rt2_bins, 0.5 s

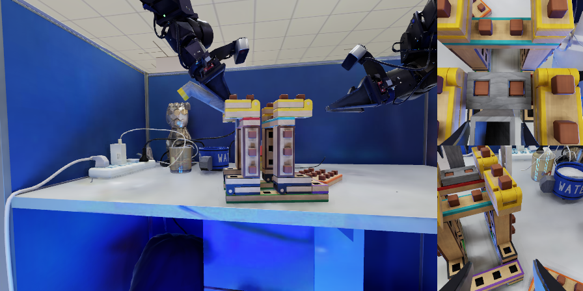R 395 -275 186, 29 89 -34, 95 -31 -2, 45. L 380 -42 198, 1 -59 -81, -100 -3 1, 37. Camera -54 -23 124, 100 1 -4, 1 -100 -1

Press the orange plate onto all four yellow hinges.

0 128 128 127 128 126 128 124 128 128 128 128 129 128 142
